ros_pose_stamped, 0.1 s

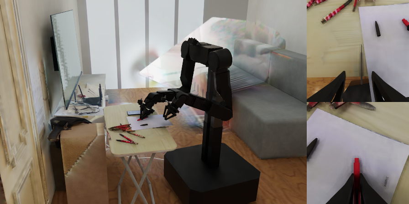R 441 -59 16, 59 24 -77, 38 -93 0, 10. L 333 119 79, 62 -10 -78, -16 -99 0, 44. Camera 988 1685 803, -32 -88 -34, -94 34 0
right_pose: {position: {x: 0.4409, y: -0.0595, z: 0.0156}, orientation: {x: -0.922, y: -0.182, z: -0.335, w: 0.065}}
right_gripper: {position: 0.0096}
left_pose: {position: {x: 0.3334, y: 0.1195, z: 0.0788}, orientation: {x: 0.941, y: -0.075, z: 0.329, w: 0.025}}
left_gripper: {position: 0.0443}

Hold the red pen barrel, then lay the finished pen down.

right_gripper: {position: 0.0000}
left_pose: {position: {x: 0.3337, y: 0.1195, z: 0.0790}, orientation: {x: 0.941, y: -0.075, z: 0.330, w: 0.025}}
left_gripper: {position: 0.0449}
